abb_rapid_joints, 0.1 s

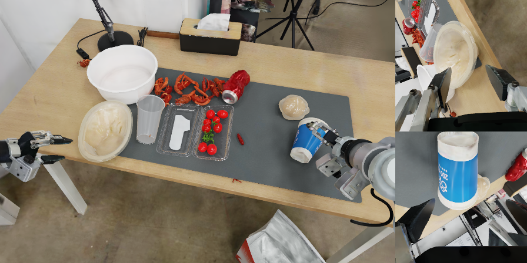R joints -100 -40 90 77 0 35 -52, 665 -280 104, 74 22 -64, 19 84 50, 99. L joints 75 17 -81 -83 -33 -22 85, 476 378 117, 58 -43 -69, -55 42 -72, 50. Camera 146 -35 749, 58 11 -81, 19 -98 0
T_ROB_R: MoveAbsJ [-99.6,-40.5,90.3,77.0,0.3,34.7,-52.2], vmax, fine, tool0;
T_ROB_R: g_MoveTo 99.0;
T_ROB_L: MoveAbsJ [75.2,17.1,-81.2,-83.3,-33.0,-21.5,85.1], vmax, fine, tool0;
T_ROB_L: g_MoveTo 50.4;

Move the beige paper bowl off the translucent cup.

T_ROB_L: MoveAbsJ [76.4,15.7,-80.2,-87.1,-30.9,-20.2,81.8], vmax, fine, tool0;
T_ROB_L: g_MoveTo 50.2;
